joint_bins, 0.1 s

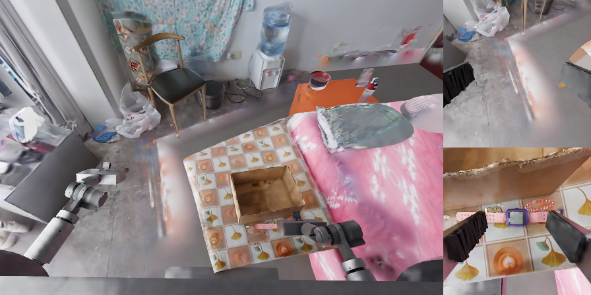R joints 84 -92 -83 -93 -14 60 10, 411 -303 115, 47 1 -88, 3 -100 0, 66. L joints 82 81 -92 -79 12 44 -18, 638 525 173, 73 0 -68, -2 -100 -1, 96. Torso joints 14. Base. Camera 64 0 1046, 64 1 -77, 1 -100 0

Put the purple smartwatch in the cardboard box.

129 129 128 138 128 119 131 176 128 128 128 128 128 128 128 255 128 128 128 128
